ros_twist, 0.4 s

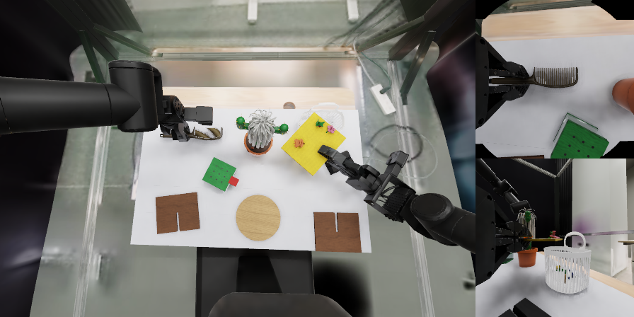R 296 -187 120, 59 81 0, 0 0 -100, 4. L 367 255 35, 0 -1 -100, -100 -1 0, 16. Camera 152 43 729, 19 4 -98, 3 -100 -3

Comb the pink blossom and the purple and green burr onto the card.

right_twist: {linear: {x: -0.001, y: 0.001, z: 0.001}, angular: {x: 0.01, y: 0.00, z: 0.00}}
right_gripper: {position: 0.000}
left_twist: {linear: {x: -0.005, y: -0.001, z: -0.039}, angular: {x: -0.01, y: 0.00, z: 0.00}}
left_gripper: {position: 0.000}
